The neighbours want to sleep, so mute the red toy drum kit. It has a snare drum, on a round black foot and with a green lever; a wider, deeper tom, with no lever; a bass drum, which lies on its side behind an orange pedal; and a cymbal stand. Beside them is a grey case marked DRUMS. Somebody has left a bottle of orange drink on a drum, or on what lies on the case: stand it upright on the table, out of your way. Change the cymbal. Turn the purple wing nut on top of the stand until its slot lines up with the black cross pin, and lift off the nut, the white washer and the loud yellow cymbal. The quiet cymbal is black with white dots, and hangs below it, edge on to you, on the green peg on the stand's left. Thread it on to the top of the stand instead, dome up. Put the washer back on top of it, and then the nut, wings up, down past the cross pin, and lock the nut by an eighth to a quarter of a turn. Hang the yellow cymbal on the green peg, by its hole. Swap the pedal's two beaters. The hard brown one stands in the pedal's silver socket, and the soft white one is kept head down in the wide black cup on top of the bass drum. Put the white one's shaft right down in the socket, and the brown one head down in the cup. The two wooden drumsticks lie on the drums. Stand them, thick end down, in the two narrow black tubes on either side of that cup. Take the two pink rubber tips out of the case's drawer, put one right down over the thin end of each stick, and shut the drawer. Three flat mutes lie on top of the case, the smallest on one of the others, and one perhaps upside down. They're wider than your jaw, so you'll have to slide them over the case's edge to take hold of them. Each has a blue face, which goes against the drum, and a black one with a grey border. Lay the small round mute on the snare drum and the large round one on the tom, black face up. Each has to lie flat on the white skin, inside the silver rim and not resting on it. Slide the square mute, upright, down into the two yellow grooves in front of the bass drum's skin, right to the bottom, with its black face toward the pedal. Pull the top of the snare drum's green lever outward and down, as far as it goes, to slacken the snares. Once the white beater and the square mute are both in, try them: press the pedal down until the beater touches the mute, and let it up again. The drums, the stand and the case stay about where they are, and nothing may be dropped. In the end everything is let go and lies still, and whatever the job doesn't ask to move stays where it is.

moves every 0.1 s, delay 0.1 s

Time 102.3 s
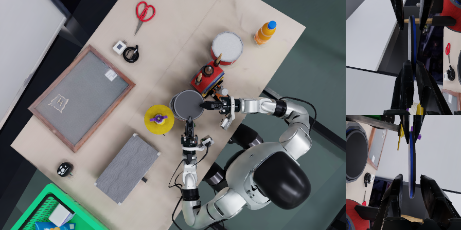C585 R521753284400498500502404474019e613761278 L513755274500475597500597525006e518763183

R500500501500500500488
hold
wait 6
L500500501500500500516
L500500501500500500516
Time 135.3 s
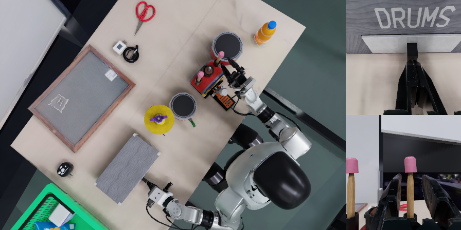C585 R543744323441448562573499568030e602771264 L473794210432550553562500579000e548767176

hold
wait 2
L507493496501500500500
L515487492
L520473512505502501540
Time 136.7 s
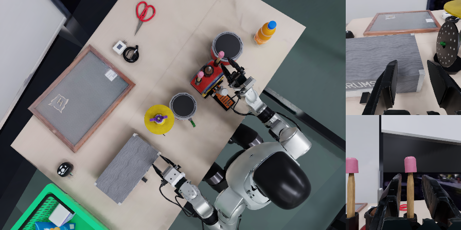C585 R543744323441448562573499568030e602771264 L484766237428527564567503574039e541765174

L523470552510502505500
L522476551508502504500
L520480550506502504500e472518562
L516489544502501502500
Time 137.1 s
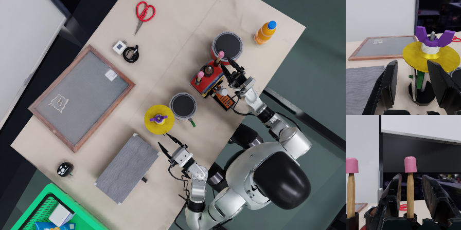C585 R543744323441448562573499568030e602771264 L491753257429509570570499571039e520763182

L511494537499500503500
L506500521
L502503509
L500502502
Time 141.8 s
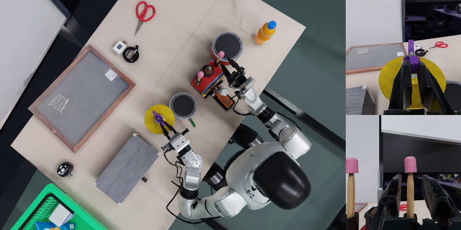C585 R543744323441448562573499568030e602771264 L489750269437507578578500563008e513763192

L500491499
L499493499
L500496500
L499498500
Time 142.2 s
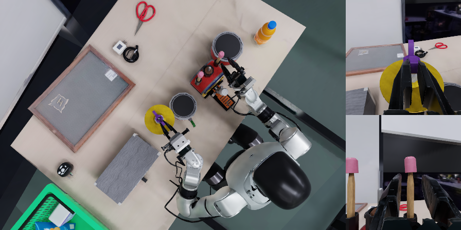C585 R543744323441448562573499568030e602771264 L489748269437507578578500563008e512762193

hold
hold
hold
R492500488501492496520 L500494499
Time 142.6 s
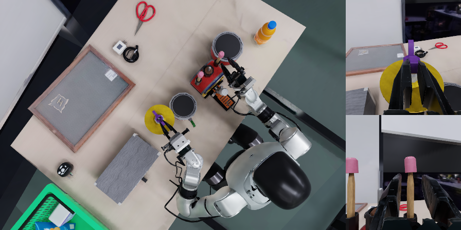C585 R543744323441448562573499568030e602771264 L489748269437507578578500563008e512762193

R485500476502484493520 L500489499
R472501457503472487511 L500483499
R464501447503465485500 L500481500
R457503441504461483500 L500488499
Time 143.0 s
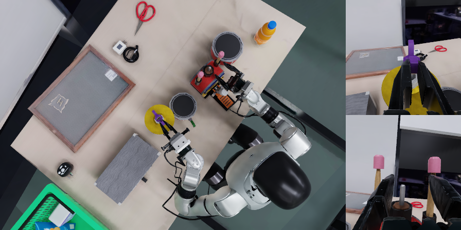C585 R536744312423454545555488582049e607770266 L489743269437505577578500563008e510760194

R454506442503460482500 L500497499
R452508446503461480500 L495502491498503500492
R451511449502463478500 L490502485499506500492
R449515454500467474500 L487502475500510500492
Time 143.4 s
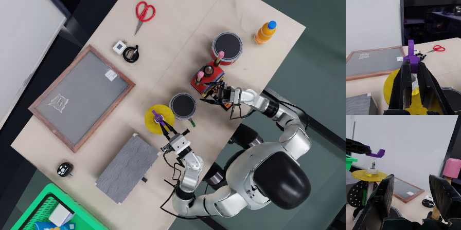C585 R520745291404472498506474596050e605765275 L489742267439508579579501561008e509758192

R447518460498470471500 L488500471502512500492e519481444
R449522469495476467500 L488501463503513501492e530481443
R451522477492480465500 L489502460504514502492
R462519486491487469500 L490512453505511503492
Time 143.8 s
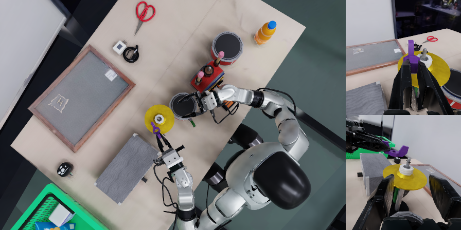C585 R501749275408504462462479590050e589757286 L486747256453512588588498547008e517753174

R471516494492493475500 L490522447504508504492
R486510500494498485500 L485536451502497505492
R494503503496500494500 L480545458500489505492
R499498504 L480548474499483503492
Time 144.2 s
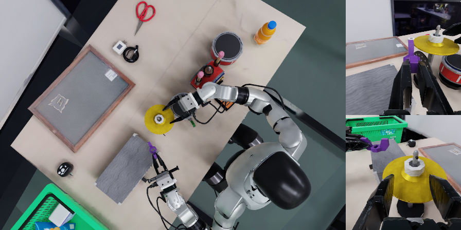C585 R492755272416525452450496586050e575749288 L483755240458507591591496542008e533754165

R498494502 L481549483497481501492
R498493502 L489535493497488501492
R498493502 L497525496497495500492
R499493502 L501516498
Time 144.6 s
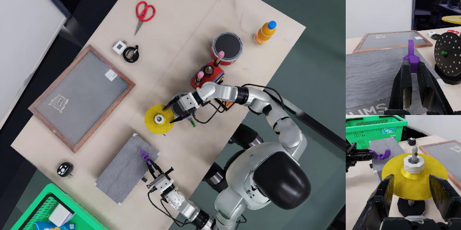C585 R492756272416526452450499587050e575749288 L476770234440505580580499560008e540762170

R499494501 L502511498
R499496500 L502507499
R499498500 L502505499
L502504499499500499518
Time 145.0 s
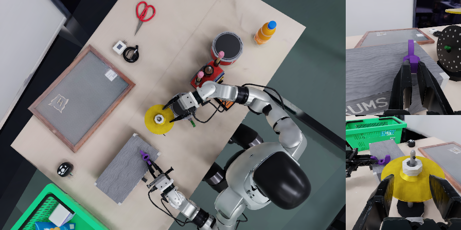C585 R492754273416525452450499587050e575748288 L475773233440506580580499560008e540763171

L502504499500500499518
L502504499500500499514
L502503499
L502502499
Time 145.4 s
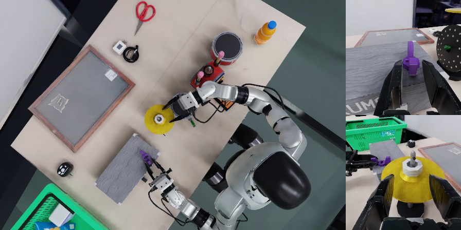C585 R492754272416525452450498587050e575748288 L476773233440506580580499560025e541763171

hold
hold
hold
hold
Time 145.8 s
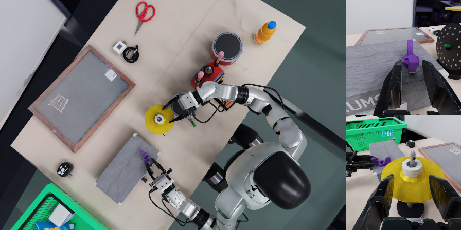C585 R492754273416525452450498587050e575748288 L476774233440507580580499560025e541763171

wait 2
R496500498501498500500 L506499492
R491501496501497499500 L512499484
R486505494501496499500 L515491483493501513500
R485509494501497499500 L514481487487503527500
R485510494 L513477501481507538500
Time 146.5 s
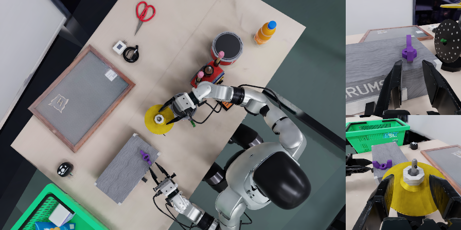C585 R488753270418524448447499585050e571746287 L480773228440506580580507560025e545760168

R485509494 L513478512479510542500
R491507496 L514480525479512544500
R496505499 L515483531479513544500
R500504501 L515487536480514544500
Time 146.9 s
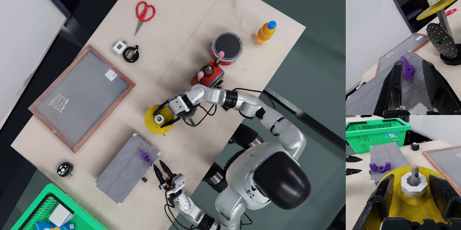C585 R484755268418524448446499584050e566745284 L485766233449498586569558543025e544760168

R500503500 L515490539480515543500
R500502499501499499460 L513493539481515543500
R500502499501499499460 L510495537481513543500e472507516
R501502500501500499465 L506497529484510536500e477505514
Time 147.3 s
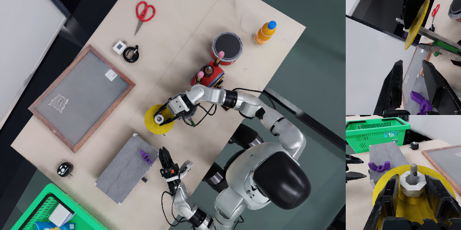C585 R484755268418525448446498584034e566745284 L489761247467497594532594514025e536762171

R501502499500500499470 L502501521486507529500
R501498500500500499470 L500503511491504516500
R501494501499500500470 L499502505496502507500
R501495500
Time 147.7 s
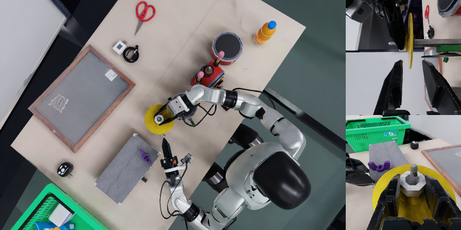C585 R484755268418526448446498584032e566745284 L490761254476502597501600498025e530763175

R500496501 L498499500
R500496502 L498499500
R500497501 L498499500
R500497501 L498499500
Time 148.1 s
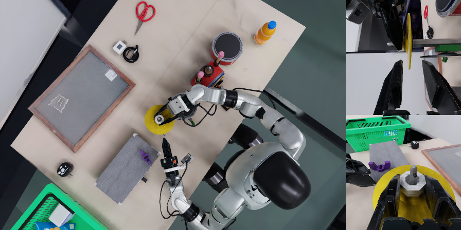C585 R484755268418526448446498584032e566745284 L490761254477502597501600498025e529763175

R500497501
R500497501
R500498501
hold
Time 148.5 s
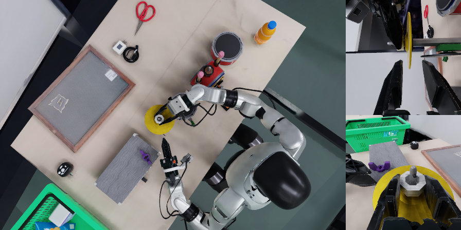C585 R484755268418526448446498584032e566745284 L489761254476502597500600498025e529763175

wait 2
R500497500
R500494500
R500494500
R499493500
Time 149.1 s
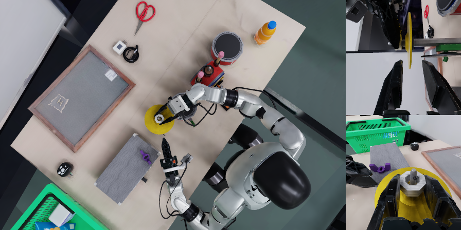C585 R484753268418525448446498584032e566744284 L489761254476502597501600498025e529763175

R499494500
R500494500
R500496500
hold
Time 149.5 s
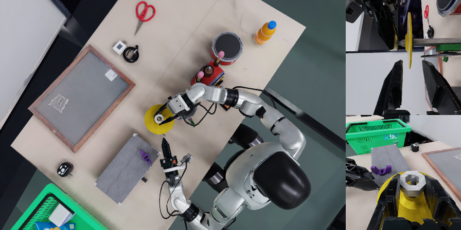C585 R484751268419525448445498584032e566743285 L489761254476502597501600498025e529763175

hold
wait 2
R499494501
R499488501
R500480501
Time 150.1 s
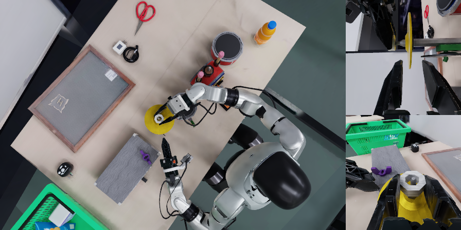C585 R484749268419525448446498584032e566742285 L489761254476502597501600498025e529763175

R500475501
R505480504 L499500508501499500500
R510486506 L498499516502499500500
R509494505 L496501520
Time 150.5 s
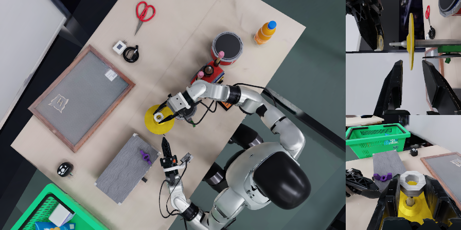C585 R484741269418525448446498584032e565739287 L489760255477500597500600500025e528764176

R505498501 L496505520
R508505503498502501490 L497505512
R514508508498505502490 L499505505
R527510512498509505490 L500504501
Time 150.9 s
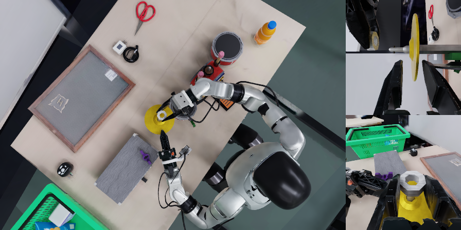C585 R487741271418524449447498585032e569740288 L488760261476499597500600501025e526766181

R537509514498512506490 L501503501
R544508513498516508490 L501503501499499501475
R545505512498519510490 L500501500500499501475
R537502509498519509490 L501500500500500501487
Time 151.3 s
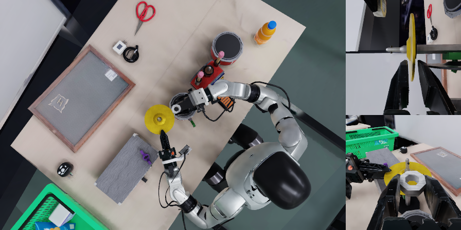C585 R501747278408518464463499593032e584751290 L488761261475500597500600500008e526766181

R527499508499518508490
R514496504500511505490
R506499502500506502490
L500495500
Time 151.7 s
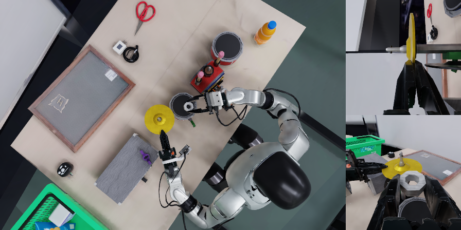C585 R509747280402510481481498598032e596759285 L488761261475500597500600500003e526766181

R501503501 L500489500
R501504501 L500485499
R501504501 L500481499
R500503500 L500485500
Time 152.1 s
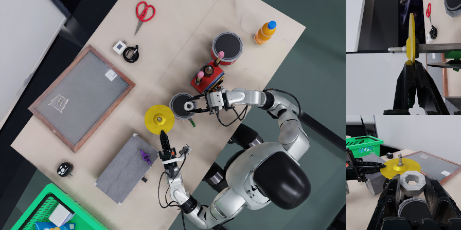C585 R509747280402510483482498598032e596759285 L488759261475502597500600498003e526766181

L499489500
L499493500
L499494500
L500494500
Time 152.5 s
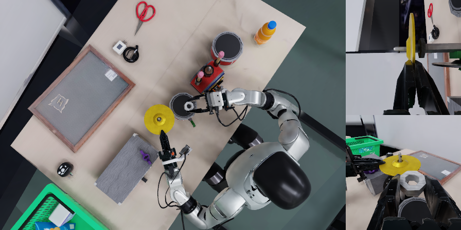C585 R509747280402510483482499598032e596759285 L488757261475502597501600498003e525765181

L500494501
L500496501
L499498500
hold
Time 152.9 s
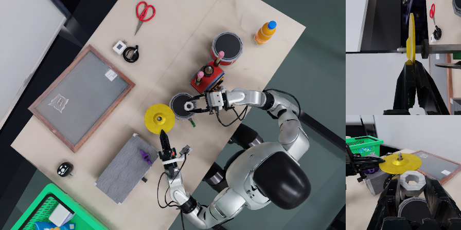C585 R509747280402510483483499598032e596759285 L488756261475500597500600500003e525765181

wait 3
L499501500
L498501500
hold
hold
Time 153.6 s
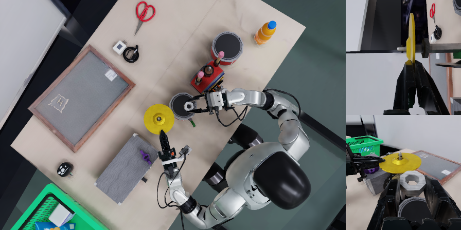C585 R509747280402510483482499598032e596759285 L488756261475500597500600500003e525765181

L500497500
L500494500
L500491501
L501490501
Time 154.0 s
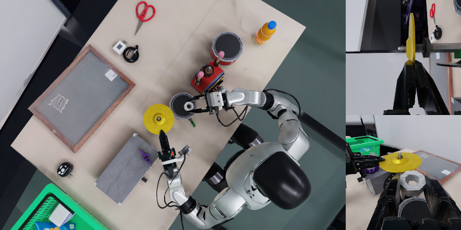C585 R509747280402510483482499598032e596759285 L488755261476500597500600500003e525765181

L500494500
L500497500
hold
hold
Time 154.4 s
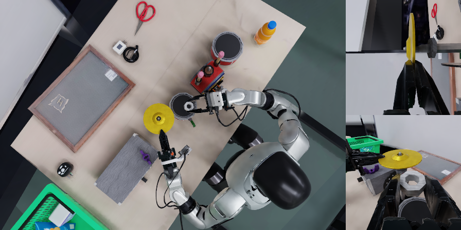C585 R509747280402510483482499598032e596759285 L488753261476500597500600500003e524765181

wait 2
L500493500
L500488499
L500480499
L500475499
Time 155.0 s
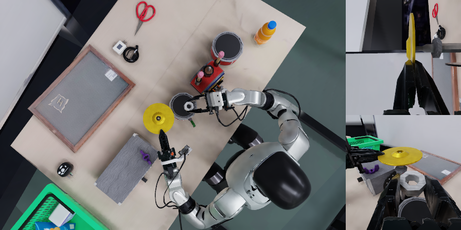C585 R509747280402510483482499598032e596759285 L487750261476500597500600500003e523764181

L500482500
L500492499
L494499487500494499498
L489499475500489499498
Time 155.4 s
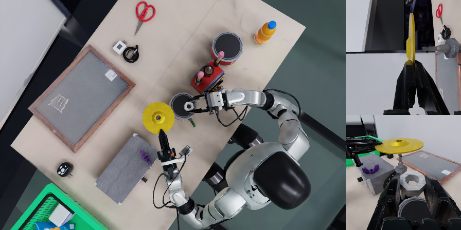C585 R509747280402510483482499598032e596759285 L488744261475500597500600500003e522763181

L482503457500483499498
L478505445501480500498
L477513440501480501498
L479518442501482502498
